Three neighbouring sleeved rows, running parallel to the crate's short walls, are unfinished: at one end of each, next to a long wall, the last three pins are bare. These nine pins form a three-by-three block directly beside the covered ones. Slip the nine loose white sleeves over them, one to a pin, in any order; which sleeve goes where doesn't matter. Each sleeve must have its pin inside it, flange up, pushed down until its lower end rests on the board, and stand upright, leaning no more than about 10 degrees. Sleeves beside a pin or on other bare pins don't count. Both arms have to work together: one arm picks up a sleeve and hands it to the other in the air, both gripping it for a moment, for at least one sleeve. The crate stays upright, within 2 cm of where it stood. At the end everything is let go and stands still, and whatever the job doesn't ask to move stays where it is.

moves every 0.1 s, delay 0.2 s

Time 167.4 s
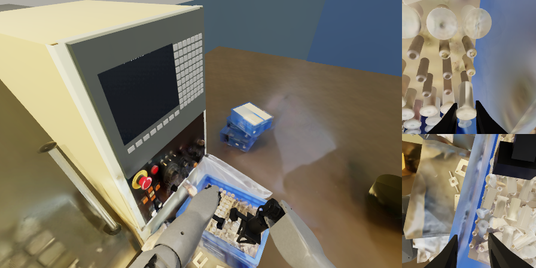C541 R536713336449586495526521594030e589656234 L493733361471595494456481412021e470641272 E500540

hold
hold
hold
hold
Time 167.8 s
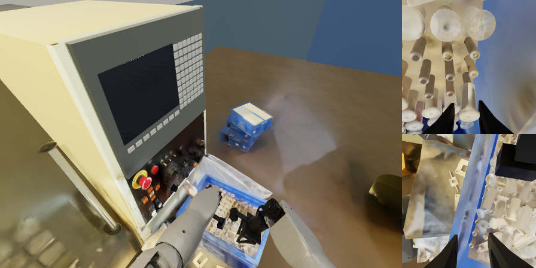C541 R536713336449586495526521594030e589656234 L494734361471595494456481412025e471640273 E500540

L508488497
L516476495
L518471493503505494507
L513474493505509488507
L506479486506511486505
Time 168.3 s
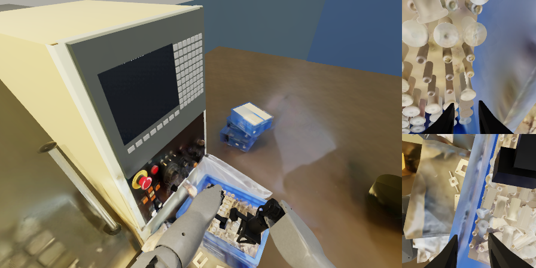C541 R536713336449586495526521594030e589656234 L498729360473596495454483413026e468642270 E500540

L496485481505510487500
L497487477505510487500
L502486477505510486500e461508470
L504486476506511486500e462505471
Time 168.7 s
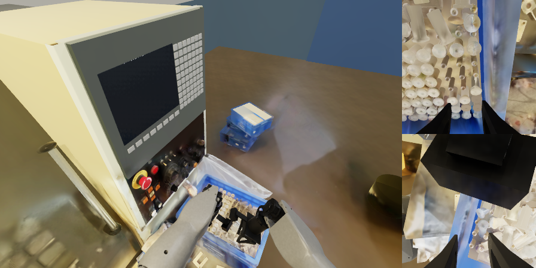C541 R536713336449586495526521594030e589656234 L503720356492599507440501420031e456648259 E500540

L502487476506511487500
R495507502497505494495 L498490474506511487500
R490515504494509488495 L499493471505510486500
R485518505493510485490 L498495469505510487500
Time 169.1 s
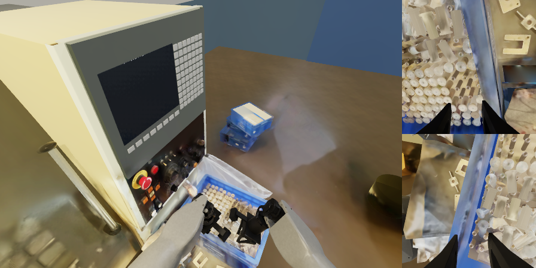C541 R536713336450586495528521594030e588656235 L507714349515597517430523432031e443650247 E500540

R483519505493510486493 L498496470505511487500
R491511504496506492500 L497498481502507493500
R494510504497505493500 L495499484502505495500
R496513503496507491500e474499505 L499496486504506492500
